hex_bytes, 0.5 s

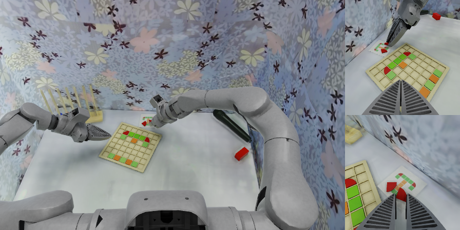R -80 973 793, -37 83 42, 75 0 66, 21. L -271 909 662, 66 70 26, 37 0 -93, 0. Camera 998, 1 75 66, 100 -2 0

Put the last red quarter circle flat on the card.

7FE8097FF7F27FE813AAD800800800800800800FFF
